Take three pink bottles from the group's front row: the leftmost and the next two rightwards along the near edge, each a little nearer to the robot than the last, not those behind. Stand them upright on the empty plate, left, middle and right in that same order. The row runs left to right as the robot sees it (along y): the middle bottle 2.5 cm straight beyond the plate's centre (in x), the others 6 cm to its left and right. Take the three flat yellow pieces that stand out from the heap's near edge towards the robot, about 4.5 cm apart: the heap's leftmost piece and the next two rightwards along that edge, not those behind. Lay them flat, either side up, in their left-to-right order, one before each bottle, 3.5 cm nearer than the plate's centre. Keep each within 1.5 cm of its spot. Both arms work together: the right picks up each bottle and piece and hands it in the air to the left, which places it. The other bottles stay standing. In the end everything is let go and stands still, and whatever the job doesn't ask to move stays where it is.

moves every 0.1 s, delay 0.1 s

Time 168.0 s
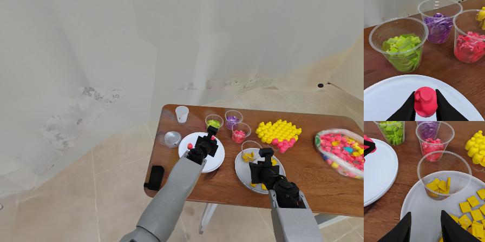C549 R578675342500558582600498502033e567651191 L539688385543544579587501451022e468647246 E500549

R516524476502519503500e472492478 L508510493
R508520483495515504500e486496492 L502506497
R501519489487510504500 L497504499e491500504
R498510497485509504500 L499502499e490499504
R494506501486510505500e485503524 L497502500
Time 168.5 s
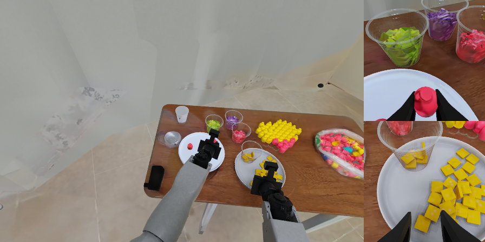C549 R583685334517568571597500477033e556649187 L542690383543544579588500452022e472648244 E500549

R493508500486509505500e488503524 L498502500
R496508498485508505500 L499502499
R500510497485510504500 L500502498
R499513494482509504500e582509521 Le492499504
R505518492483507502500e565506519 Le491499505
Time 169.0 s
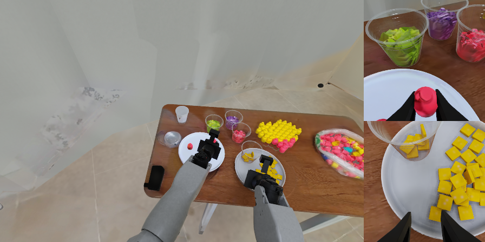C549 R579688333519582554592503462033e561651196 L542691383543545579588500452022e470648245 E500549

R504517495487504501500e546503515 L497500501
R503514497492501500500e528501510 L497498502
R506510500
R504505499
R502506499
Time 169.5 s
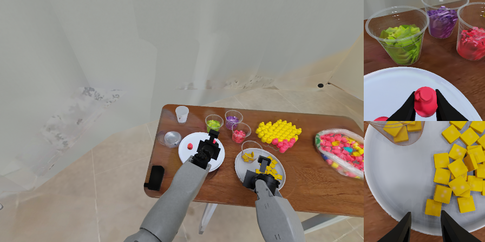C549 R579693333519587546592501460033e573652199 L540691384542545579588500453022e468648245 E500549

R502508499
R503509499 Le494499504
R502505498 Le494499504
R502502498
R502501499
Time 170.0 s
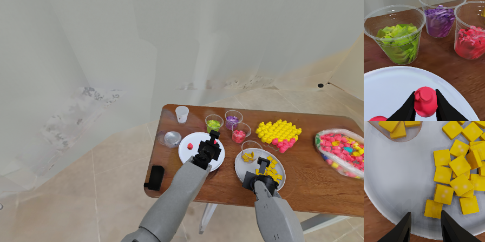C549 R579695333519587546592501460033e573652199 L541691383543545579588500452022e467647246 E500549

R502500499
R502500499 L502500499
hold
hold
hold
hold
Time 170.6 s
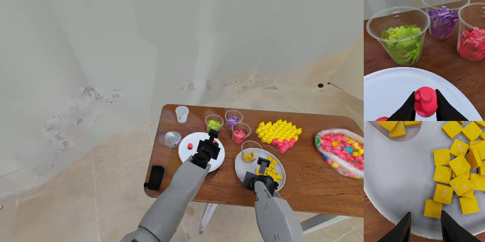C549 R580695333520587546592500460033e572652199 L540691384542545579588500453022e467647246 E500549

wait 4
R503504501500505500500 L500505500
R506508501500509500500 L501509500
R504512501500510500500 L501513500
R502511502500509501500 L501514500
R502509502500506501500 L503512499
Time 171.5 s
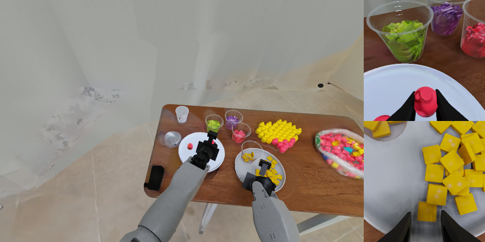C549 R582699332525587543586500450033e569653200 L539695384542544579588501453022e467647247 E500549

R501508502e490500503 L504509499
R499507501e493500501 L504507499
R498506501 L504505499
R497503501 L504502499e498498504
R498503501 L504500499e497499504
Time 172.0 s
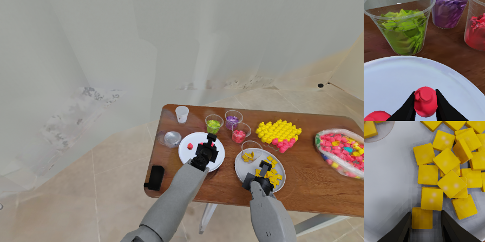C549 R583701333528586542585499447033e566653201 L540698384542545579588500453022e468647248 E500549

R498503500500500501483 L502499501500500500522
R498503500500500501483 L498500502500499500522
R499503499499500500491 L497500501500499500515
hold
hold
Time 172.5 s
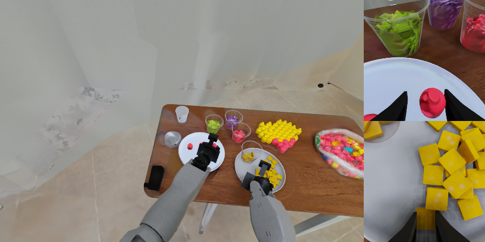C549 R582701333526586543585500448020e565653201 L541698384542544579588500453043e467647248 E500549

hold
R500501499500500500506
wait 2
R498499497 L500497499
R497496495 L499493498
R497490495 L498485495501504498500
R498485496 L496481493503507495500
R496477499502498506500 L493476491504511492500
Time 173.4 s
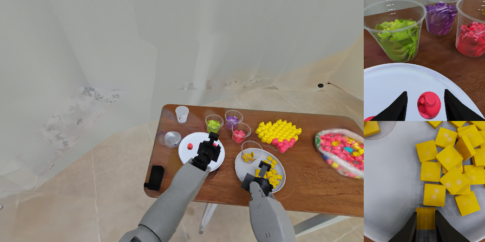C549 R582700331526587541585500448020e565652199 L542691382550540577585497447043e462647247 E500549

R496471500505498511500 L491474490505513490500
R499466501507497515500 L490471489506514489500
R498468500508496517500 L489470490507513489500
R495469501508496518500 L490472486506513489500
R494469501508496518500e536498490 L491475482506513489500
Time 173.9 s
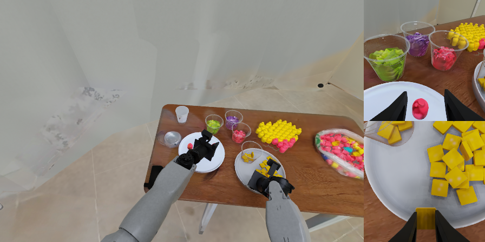C549 R579689331500587549584527452020e567652197 L539678377571521567570489429043e451648245 E500549

R495470503508496517500e539498492 L490477478506514489500
R497470504508496515500 L489480476506514489500
R491473505508496516500 L489481476506513489500
R482474506508495518500e522497497 L489480476506513489500
R480476507507495518500e528496497 L491480474506514489500
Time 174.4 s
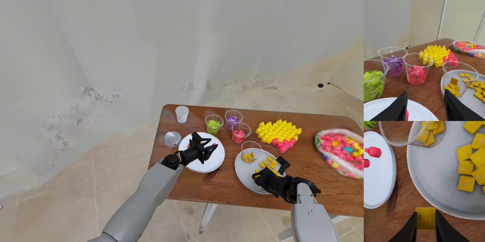C549 R571677332465574558570561464020e579651194 L536665364589496545544487411043e441647242 E500549

R486478507507496517500 L491480475506514489500
R486478508508497517500 L490479476506513489500
R482480508507496518500e524496500 L490480477506513489500
R478480508507495518500e531494500 L490481476506514489500
R481479508507495517500e533494502 L491480476506514489500
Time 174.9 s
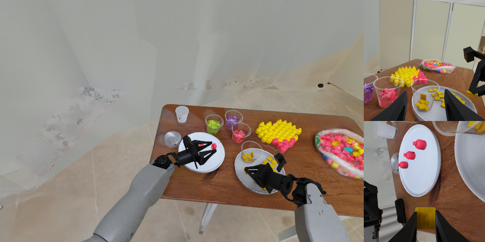C549 R561669335441553561550583476020e586650194 L533655351594475522520491403043e438647242 E500549

R488480508507496517500 L497481477506513489500
R484480507507496517500 L502480478506513489500
R480480507507496518500e518496506 L512488485506513489500
R478478508508496519500e524495508 L521493492506514488500e537499521
R483480507507495516500 L521496499503508493500
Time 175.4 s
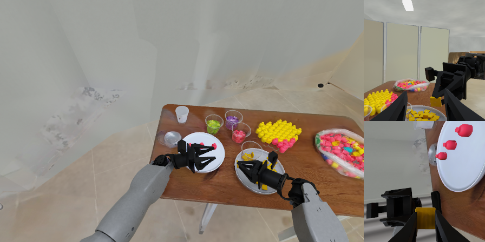C549 R551660338423521560518598488020e595649196 L535649342589455495494500400043e442646245 E500549

R492484508506497512500 L518495501501502497500
R489483507505498511500e519496510 L509497500
R490488504503498507500e529492507 L503501500
R494491502503497506500
R502489505505499506500
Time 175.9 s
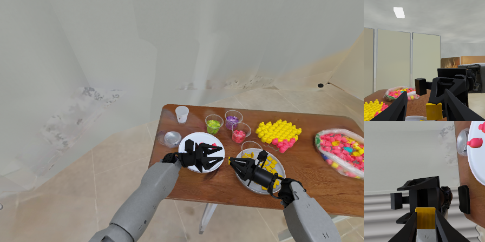C549 R548656340419506559502600494020e604647200 L539648341589454493493501400043e448646248 E500549

R496488505504499508500e520493510
R488489502504497509500e526491511
R494492501503498504500
R503491506503500503500
R498488505504499506500e519493512
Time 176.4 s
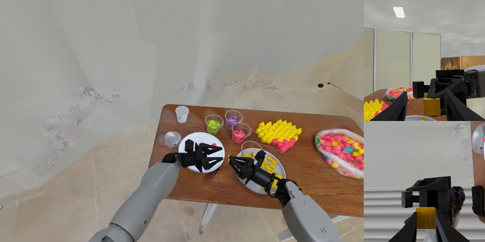C549 R547654341418495557493600498020e610644203 L539648341589454493493501400043e448646248 E500549

R493489502503498506500e524490513
R496495500
R506492504
R502492503
R498492501
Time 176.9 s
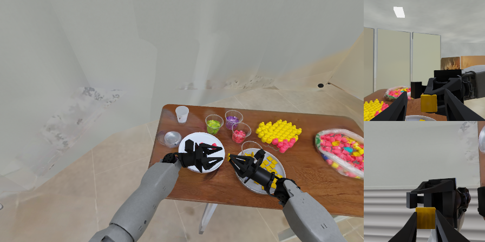C549 R545653341418491556488599499020e616642206 L539648341589454493493501400043e448646248 E500549

R498493501
R498495501
R499496501
R499498500
R499498499
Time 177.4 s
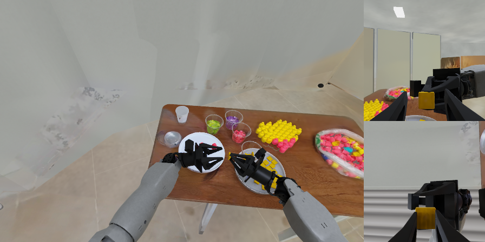C549 R545653341418490556488599499020e616642206 L539648341589454493493501400043e448646248 E500549

hold
hold
hold
hold
L507502499500500500491
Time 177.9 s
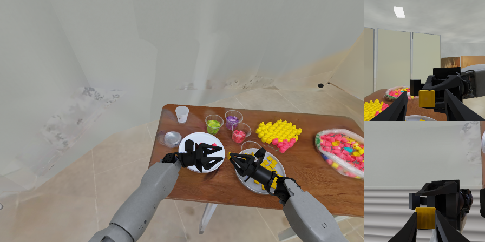C549 R545652341418490556487599500020e616642206 L539648342589454493493501400043e449646248 E500549

L512503498500500500491
L513503498500500499494
L511501499
L509502499
L508502499
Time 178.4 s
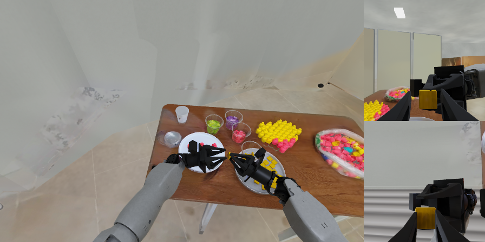C549 R545652341418490556487599500020e616642206 L544649341588454494493501400034e452646248 E500549

L506501499
L506501499
L507501499
L505501500
L503500500
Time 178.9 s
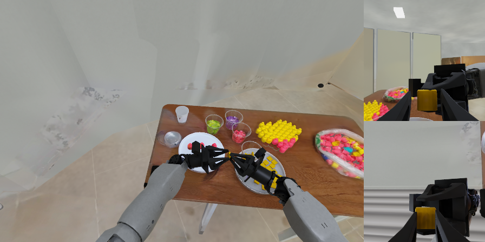C549 R545652341418490556487599500020e616642206 L546650341588454493493501400034e453646249 E500549

hold
L500500500500500500483
L500500500500500500483
L500500500500500500491
hold
